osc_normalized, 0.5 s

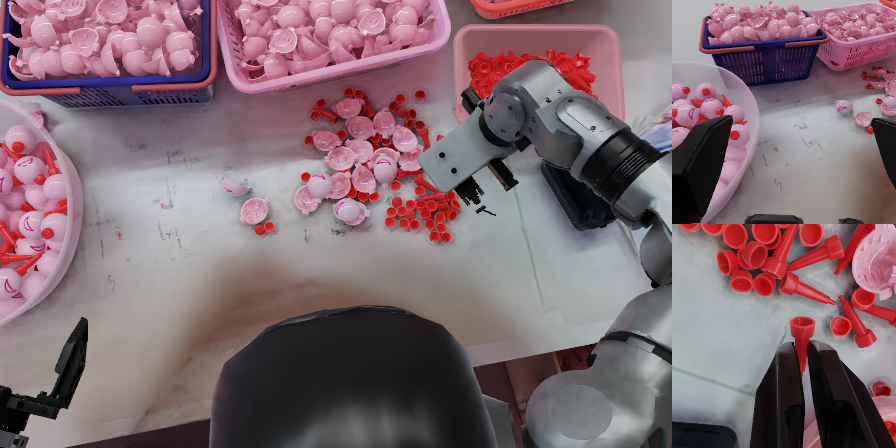R 278 -176 39, -7 14 -99, 90 43 -1, 5. L 155 279 189, 89 -36 -28, -37 -93 2, 82. Camera 114 10 725, 16 -2 -99, -15 -99 0

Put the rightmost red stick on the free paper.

[-0.002, -0.001, 0.001, 0.000, 0.000, 0.000, 0.98, 0.000, 0.000, 0.000, 0.000, 0.000, 0.000, -1.00]
